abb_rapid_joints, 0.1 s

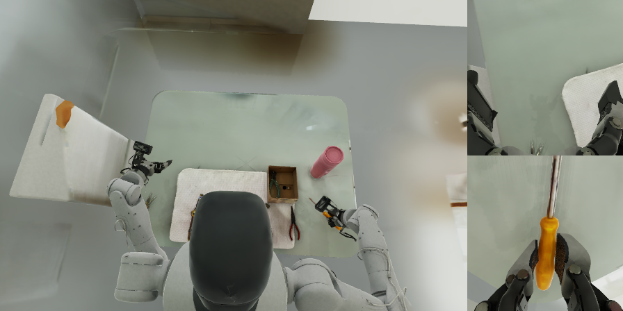R joints -125 -25 113 -104 -41 -43 53, 266 -452 50, 15 20 -97, 76 -64 -1, 19. L joints 82 -86 -117 -118 60 -34 -70, 461 340 220, 80 -23 -56, -27 -96 2, 121. Camera 65 -16 1336, 35 2 -94, 6 -100 0
T_ROB_R: MoveAbsJ [-124.6,-24.9,113.1,-103.7,-41.1,-42.7,52.8], vmax, fine, tool0;
T_ROB_R: g_MoveTo 19.3;
T_ROB_L: MoveAbsJ [82.0,-85.6,-117.4,-117.5,60.2,-34.3,-70.2], vmax, fine, tool0;
T_ROB_L: g_MoveTo 120.6;

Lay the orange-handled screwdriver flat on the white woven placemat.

T_ROB_R: MoveAbsJ [-129.5,-22.3,123.1,-110.4,-31.3,-40.4,58.3], vmax, fine, tool0;
T_ROB_R: g_MoveTo 0.0;
